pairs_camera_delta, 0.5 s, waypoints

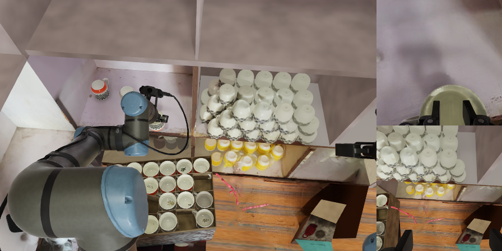R 399 56 661, 2 4 100, 100 1 -2, 88. L -132 -28 1136, 12 11 99, 97 21 -14, 30. Camera 1027, 0 -51 -86

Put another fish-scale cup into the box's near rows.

L: position x=-8 y=+125 z=-68 rotation rx=-1.0 ry=+8.6 rz=+14.4 grip=+30
